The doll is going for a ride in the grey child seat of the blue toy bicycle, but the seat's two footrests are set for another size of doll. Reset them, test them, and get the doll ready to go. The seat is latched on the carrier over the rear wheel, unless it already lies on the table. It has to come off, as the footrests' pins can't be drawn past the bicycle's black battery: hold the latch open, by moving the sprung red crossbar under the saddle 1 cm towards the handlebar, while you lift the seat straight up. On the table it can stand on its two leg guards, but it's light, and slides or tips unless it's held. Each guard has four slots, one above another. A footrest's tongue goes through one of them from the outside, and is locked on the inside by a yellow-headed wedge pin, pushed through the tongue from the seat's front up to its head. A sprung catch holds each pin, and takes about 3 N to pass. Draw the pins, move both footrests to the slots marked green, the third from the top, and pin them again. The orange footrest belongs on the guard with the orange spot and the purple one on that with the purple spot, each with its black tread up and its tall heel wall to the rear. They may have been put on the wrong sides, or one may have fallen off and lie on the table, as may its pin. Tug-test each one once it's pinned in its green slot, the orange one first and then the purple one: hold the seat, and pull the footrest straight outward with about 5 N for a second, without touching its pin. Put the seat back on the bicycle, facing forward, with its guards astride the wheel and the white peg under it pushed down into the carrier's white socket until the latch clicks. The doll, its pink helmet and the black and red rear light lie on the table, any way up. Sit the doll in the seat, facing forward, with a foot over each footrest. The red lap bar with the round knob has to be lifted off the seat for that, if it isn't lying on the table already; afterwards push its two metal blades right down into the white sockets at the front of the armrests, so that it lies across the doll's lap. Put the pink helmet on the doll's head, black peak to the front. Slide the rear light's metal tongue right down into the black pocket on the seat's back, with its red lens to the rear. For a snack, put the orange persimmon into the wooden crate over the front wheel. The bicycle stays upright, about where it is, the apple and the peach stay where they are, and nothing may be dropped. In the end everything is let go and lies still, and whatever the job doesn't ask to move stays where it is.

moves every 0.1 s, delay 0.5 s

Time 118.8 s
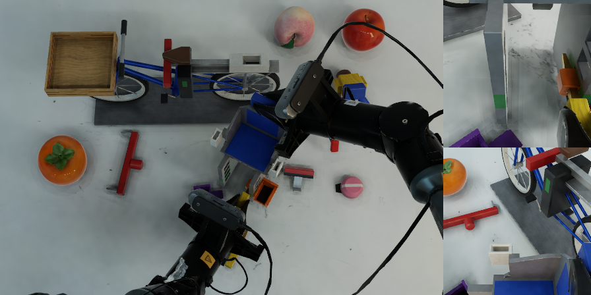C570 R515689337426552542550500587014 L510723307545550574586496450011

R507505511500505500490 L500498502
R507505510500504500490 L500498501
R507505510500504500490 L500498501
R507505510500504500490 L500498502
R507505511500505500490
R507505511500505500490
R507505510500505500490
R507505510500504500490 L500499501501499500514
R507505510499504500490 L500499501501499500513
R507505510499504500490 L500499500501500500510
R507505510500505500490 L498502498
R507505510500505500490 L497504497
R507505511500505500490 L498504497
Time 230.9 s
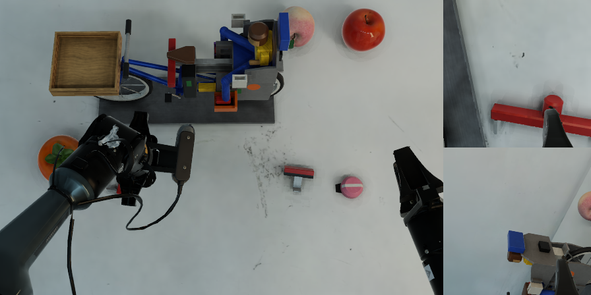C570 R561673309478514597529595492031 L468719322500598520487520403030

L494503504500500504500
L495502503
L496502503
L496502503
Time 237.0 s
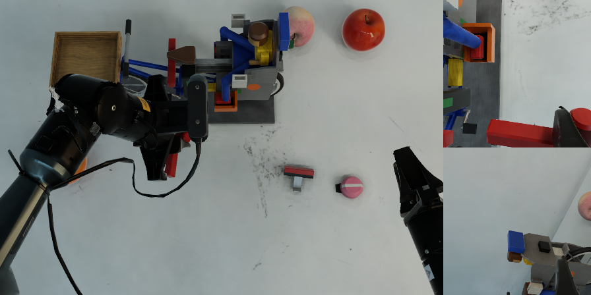C570 R561673309478514597529595492031 L488689324542589516503517401017

L520460523501501475490
L518462525501501475490
L516465526501502475490
L515473529500502474490
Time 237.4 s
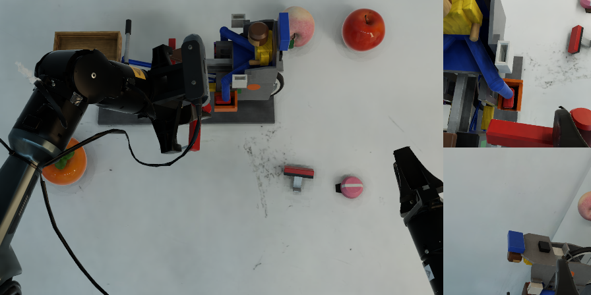C570 R561673309478514597529595492031 L496678331562577517511514402017

L513481531500502474490
L511489530500502476490
L508493527500502479490
L506493518501502484490
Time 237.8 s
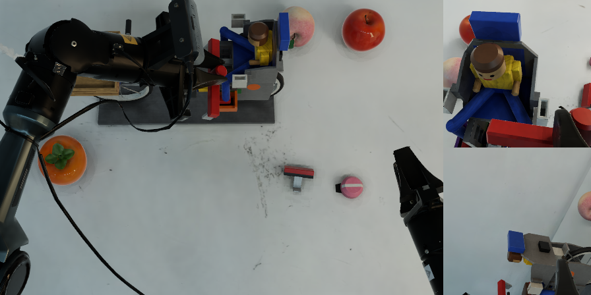C570 R561673309478514597529595492031 L502669340579558519516510402017

L505494512501502487490
L506495507502502489490
L506496506502502491490
L506497503503501493490
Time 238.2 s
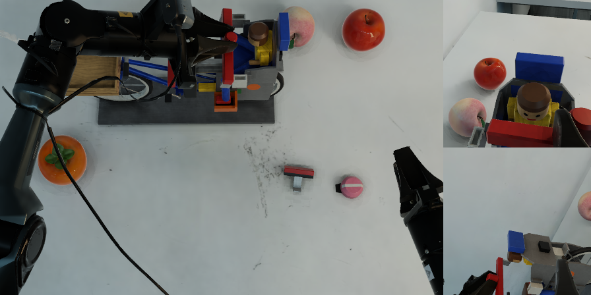C570 R561673309478514597529595492031 L505667352591538518519502402017

L505496501503501495490
L505496499503501496490
L506497498502501497490
L507499498501500497490
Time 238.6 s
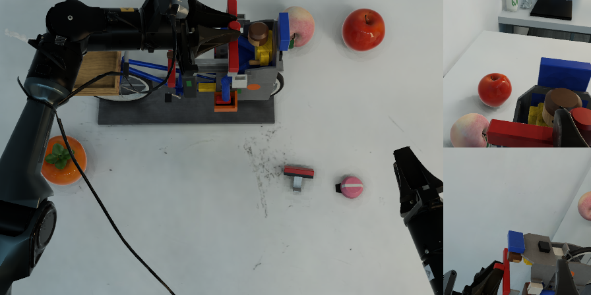C570 R561673309478514597529595492031 L507670357595527517518498402017

L506498499
L506495498501501497490
L506493497
L505493497
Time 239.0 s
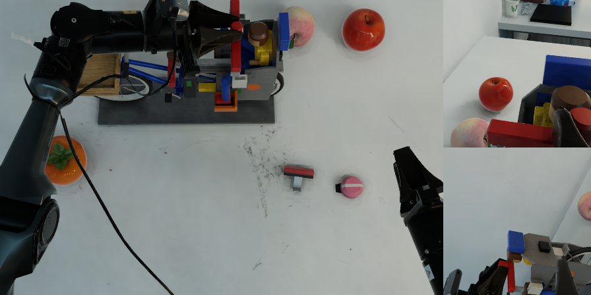C570 R561673309478514597529595492031 L507672358595524517518499402017

L505492497
L506492496
L505492496
L505493497
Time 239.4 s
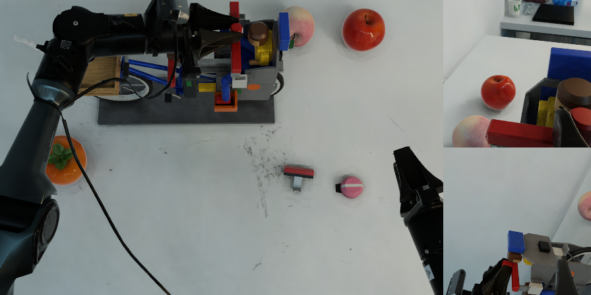C570 R561673309478514597529595492031 L507673359595524518519499402017

L504494497
L503495498
L501497499
L500498500
L499498500
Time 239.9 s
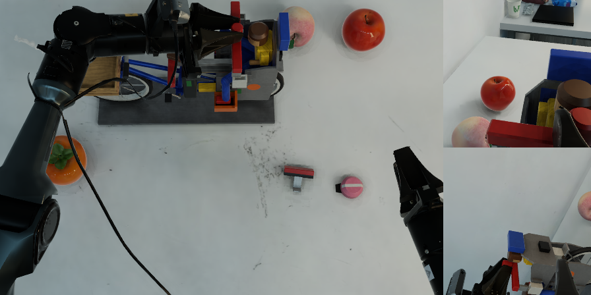C570 R561673309478514597529595492031 L508673358596523518519499402017

hold
hold
hold
L500501499
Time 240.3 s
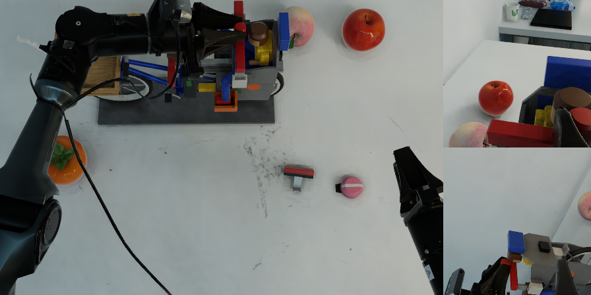C570 R561673309478514597529595492031 L509672358596522518518499402017

L500502498500500498490
L500504499
L500504499
L500504500
L499505500
L500507500
L500510500
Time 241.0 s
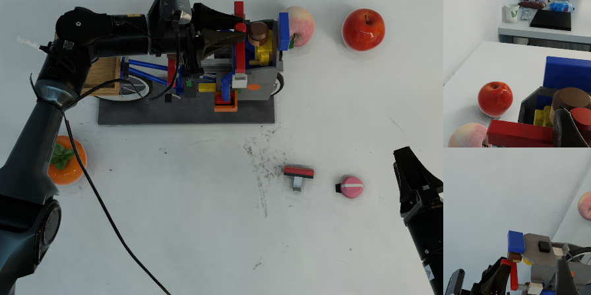C570 R561673309478514597529595492031 L509673358596521517518499402017

L500510500
L500510500
L500510500
L500510500
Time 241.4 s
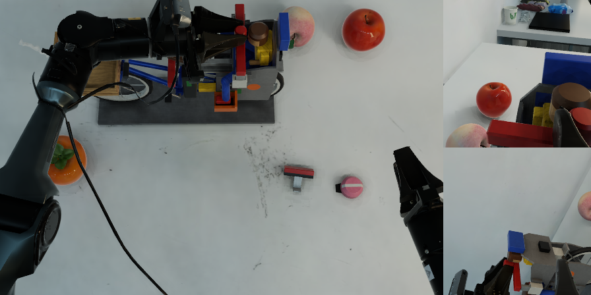C570 R561673309478514597529595492031 L509674358597519517518499402017

L500510500
L500508500
L500506500
L500505500
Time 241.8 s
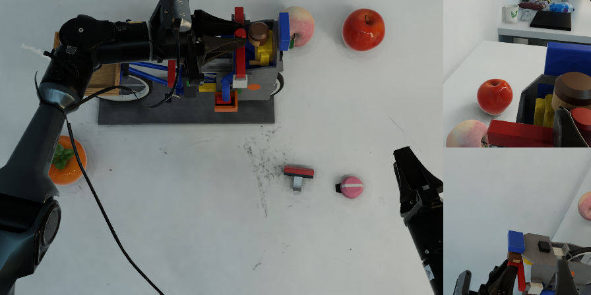C570 R561673309478514597529595492031 L509676358597519518518499402017

L500505500
L500504500
L500503500
L500503500
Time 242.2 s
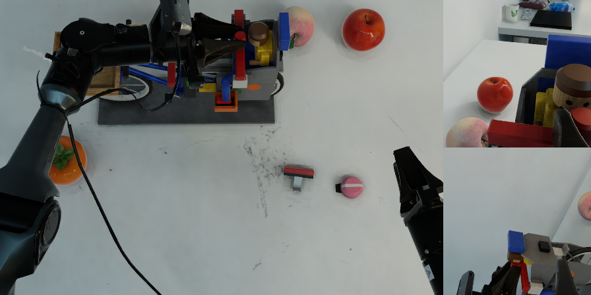C570 R561673309478514597529595492031 L509678358597519518518500402017

L500503500
L500502500
L500502500
L500502500
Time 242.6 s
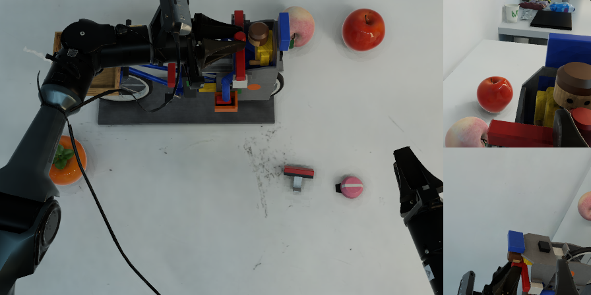C570 R561673309478514597529595492031 L509678358597519518518499402017

L500502500
L500502500
L500502500
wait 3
L500501500500500501514
L500501500500500501509
L500501500500500501505
L500498500
L500498500
L501498500
L493496498
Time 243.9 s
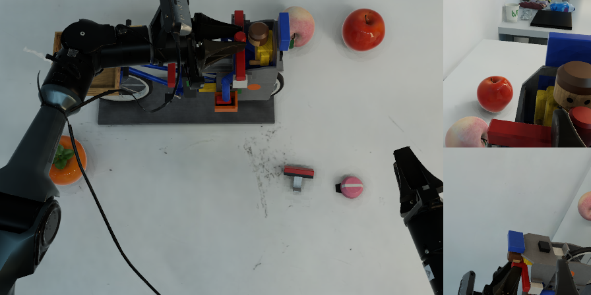C570 R561673309478514597529595492031 L509679358596520518518499402023

L486495497
L480494495
L476492494501501499500
L482481488500498505500
L491470481499495511500
L498464476499492515506
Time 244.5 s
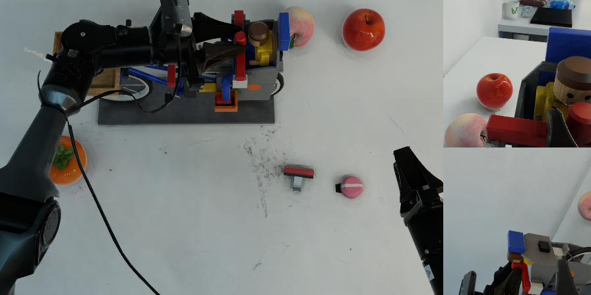C570 R561673309478514597529595492031 L509679357596520518518499402026

L503463474499489517506
L514477472497488516507
L522490472495487515500
L519498480496490510500
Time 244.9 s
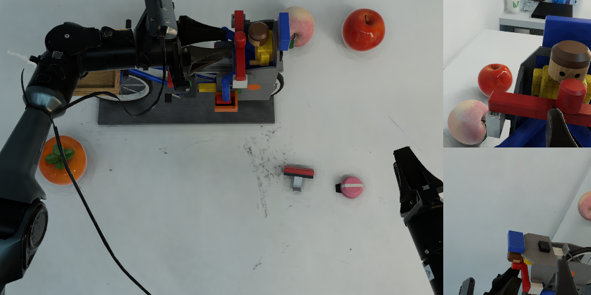C570 R561673309478514597529595492031 L503678356595525519520498402026

L522503482497491507500
L525505481498492505500
L526505482499492505500
L530505478499494504507
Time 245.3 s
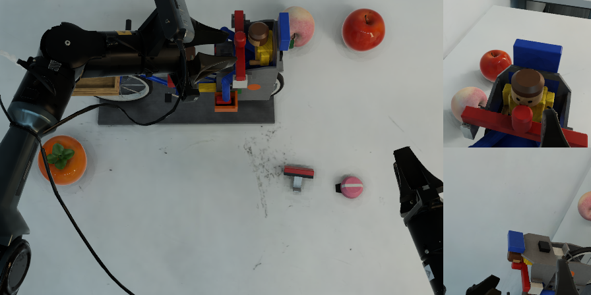C570 R561673309478514597529595492031 L506668345585545529531502405034

L531505478500494503506
L529504479501495502500
L528507480502495501500
L528509481502494501500
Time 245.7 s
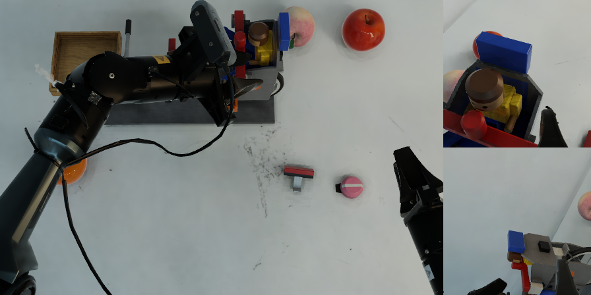C570 R561673309478514597529595492031 L515672338578553533538501408034

L527510482503494500500
L526514485503494499507
L525519487504493499507
L524520490504493499500
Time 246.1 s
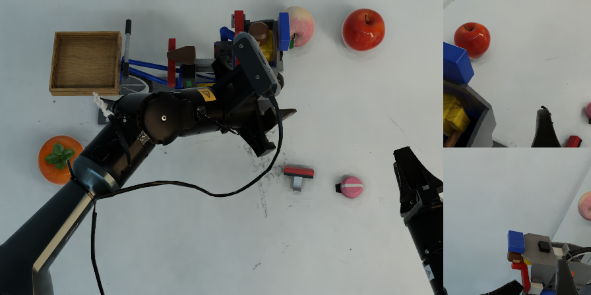C570 R561673309478514597529595492031 L524675330574557536542503409039

L522528493503494499500
L520534496503495498500
L517535498503495498500
L515537499502495497505
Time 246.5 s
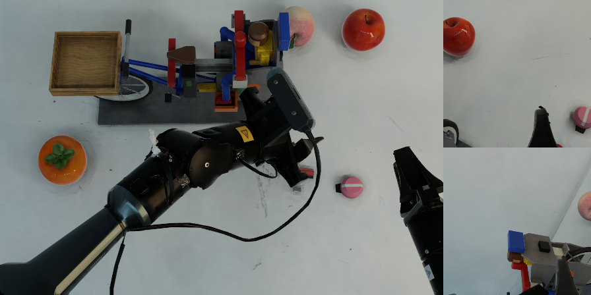C570 R561673309478514597529595492031 L534681323571558540546505411043

L514537500502496497505
L513536500502497497500
L512537497501499496500
L512536494500500496500
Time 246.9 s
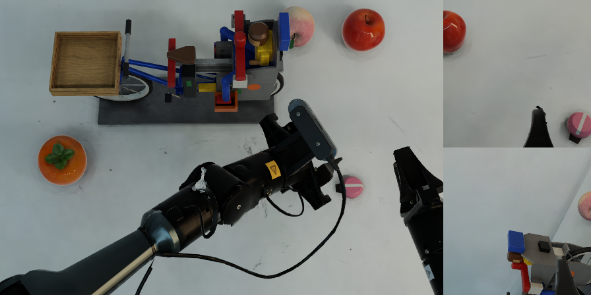C570 R561673309478514597529595492031 L541693318568556547552507415045

L512533493500501495500
L509522495500502496500
L508517494500502496500
L507513493500502496500
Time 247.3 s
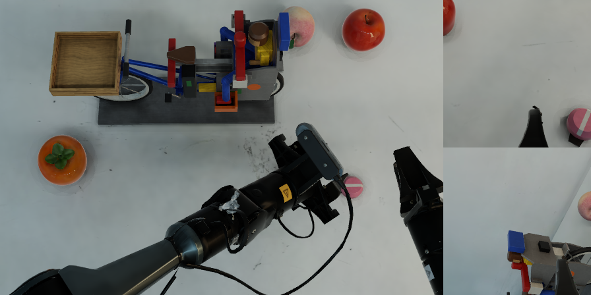C570 R561673309478514597529595492031 L545706317568555550555507417049

L507513492500502497500
L506512493499502497500
L505510494
L505508496
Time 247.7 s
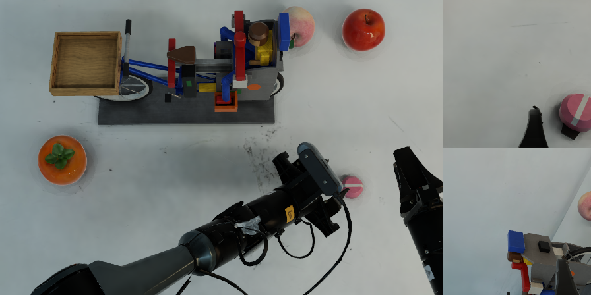C570 R561673309478514597529595492031 L548716315569554548554505416049

L504507496500501498500
L504506497
L503506497500501498500
L503506497
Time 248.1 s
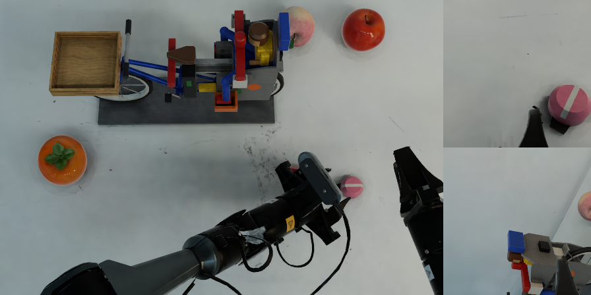C570 R561673309478514597529595492031 L549721312572553546552503415049

L502504498
L502501499
hold
hold
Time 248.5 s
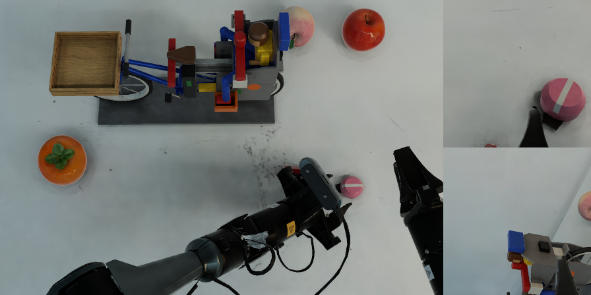C570 R561673309478514597529595492031 L550724311572552545552502414049

hold
L506502505500501498500
L510507509
L513508512
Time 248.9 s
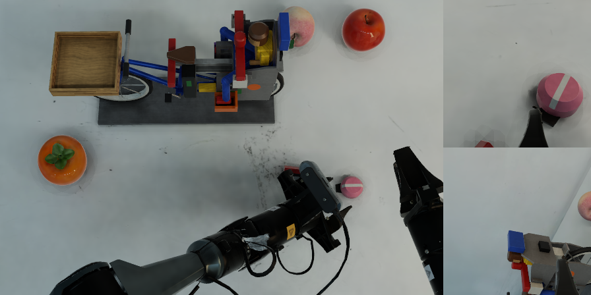C570 R561673309478514597529595492031 L551725310573552545551501414049

L512505514501500498500
L508501512
L507501510
L506501510
L506502510
L505503510
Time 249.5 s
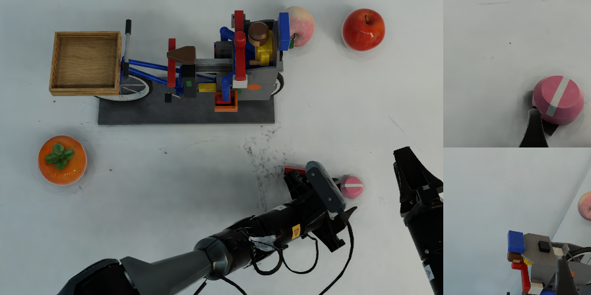C570 R561673309478514597529595492031 L554728311574551543550500413049

L504503510
L504504510
L503503508
L501500507
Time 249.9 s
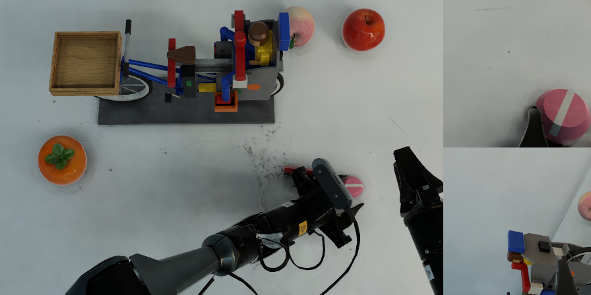C570 R561673309478514597529595492031 L557729312575550543550500413049

L499499506
L498498506
L498498506
L498498506
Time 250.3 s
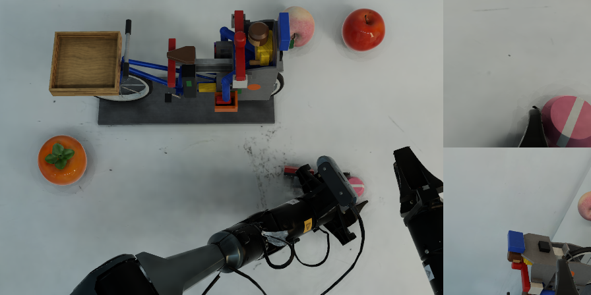C570 R561673309478514597529595492031 L559731314575550543550500413049

L499498505
L499499503
L499500502
hold
hold
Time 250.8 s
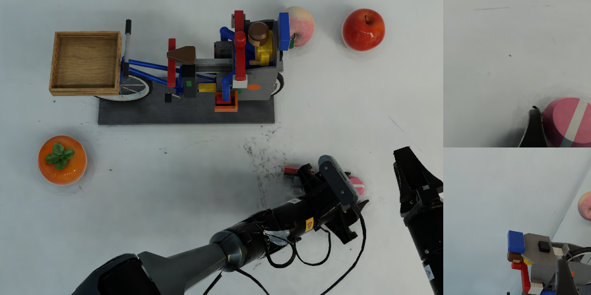C570 R561673309478514597529595492031 L560731314575550543550500413049

hold
L499500501500500500476
L500500501500501500476
L500500500500501500487
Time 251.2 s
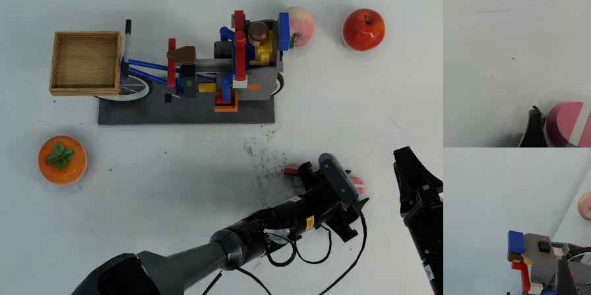C570 R561673309478514597529595492031 L560731315575550543550500413049

L500500500500500500490
L500500499500500500490
L500500500500500500490
hold
hold
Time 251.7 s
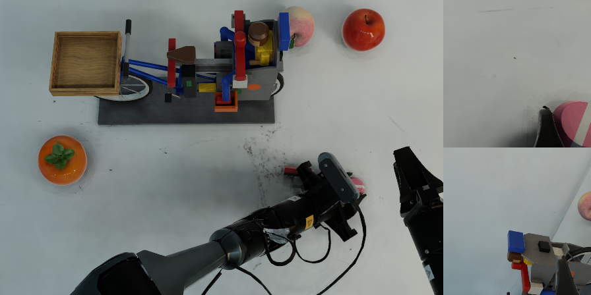C570 R561673309478514597529595492031 L560731315575550543550500413037

hold
hold
L498487501
L496474503501499501490
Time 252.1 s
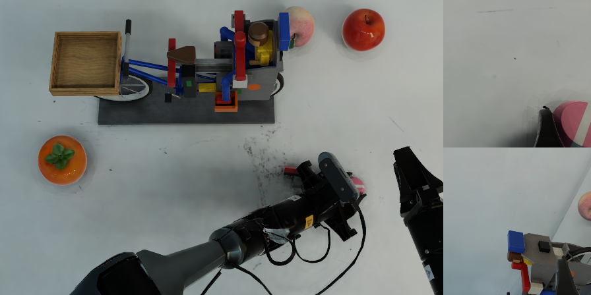C570 R561673309478514597529595492031 L560731315575550543550501413037

L487466514501496503490
L480460523503494505490
L473455530502492505490
L470451531501491505490
L471443525499492502490
L473437519497493500490
L477433510496497497490
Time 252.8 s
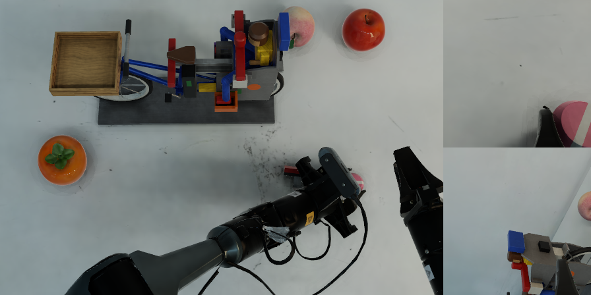C570 R561673309478514597529595492031 L558726317572553545551502414037

L481431503495499495490
L484431497495502493490
L485431493495504493490
L484432493496506492490
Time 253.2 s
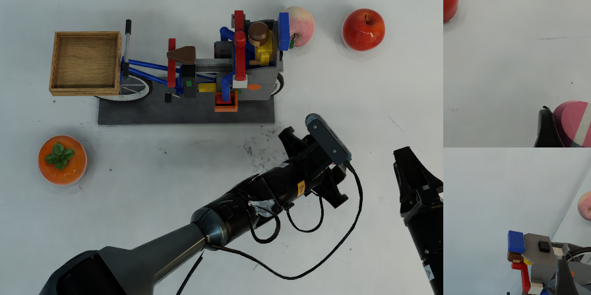C570 R561673309478514597529595492031 L548709327564557552560506420037

L482432495498507492490
L476438504501507493490
L471444512503507494490
L468458520504504497490
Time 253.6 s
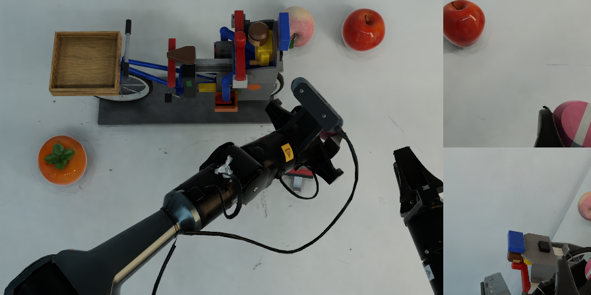C570 R561673309478514597529595492031 L543691329566557549560499420037

L468471524505502499490
L475481520504501500490
L476486521504501501490
L474489524503501501490
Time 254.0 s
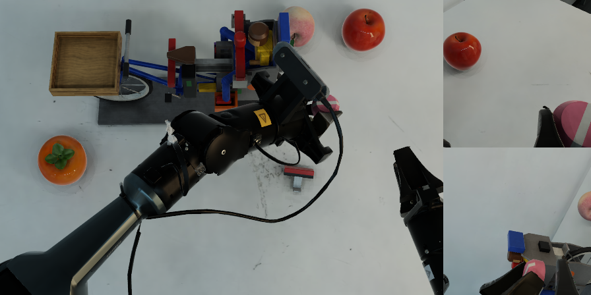C570 R561673309478514597529595492031 L537672330573553543554492416037

L479494519502500501490
L479498524502500501490
L482500527
L488501521
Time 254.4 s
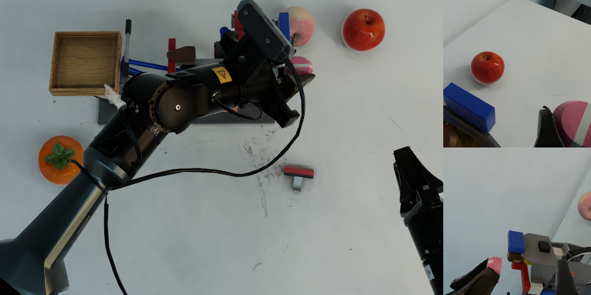C570 R561673309478514597529595492031 L526661339575549544553497415037

L490505519
L493506517
L495506516
L495505515
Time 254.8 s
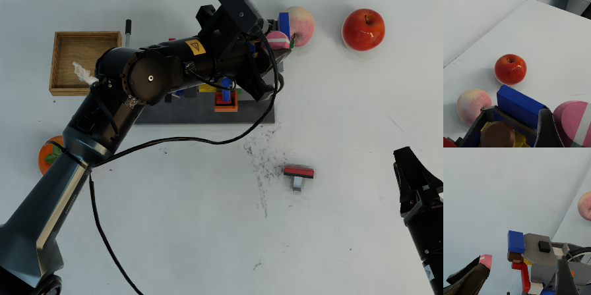C570 R561673309478514597529595492031 L519660347574549546553500415037

L497503510
L499503505
L501504502
L502506501
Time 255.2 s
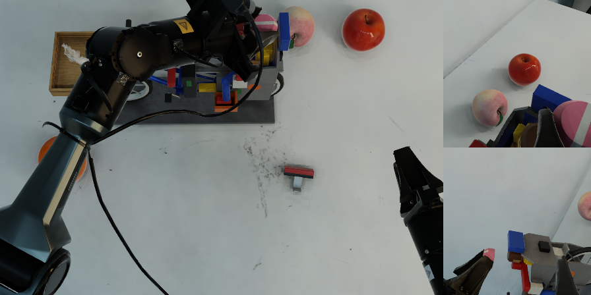C570 R561673309478514597529595492031 L516663355574550546553500415037

L502508502
L502509503
L501508504
L501505504
